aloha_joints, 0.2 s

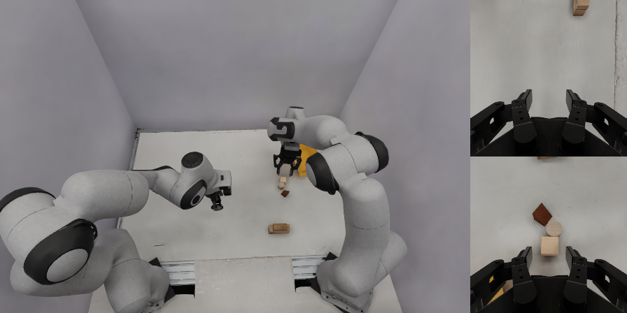R joints -18 33 -20 -110 22 109 142, 475 -225 61, -50 8 -86, 15 99 0, 48. L joints -4 -19 22 -161 -5 152 9, 288 89 172, 1 -22 -97, -100 -1 0, 50. Camera -151 49 1168, 55 -2 -84, -3 -100 1
[-0.071, -0.328, 0.386, -2.817, -0.094, 2.661, 0.154, 0.59, -0.321, 0.574, -0.356, -1.914, 0.388, 1.908, 2.470, 0.57]

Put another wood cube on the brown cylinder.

[-0.071, -0.328, 0.386, -2.817, -0.094, 2.661, 0.154, 0.59, -0.316, 0.587, -0.358, -1.906, 0.388, 1.914, 2.471, 0.57]
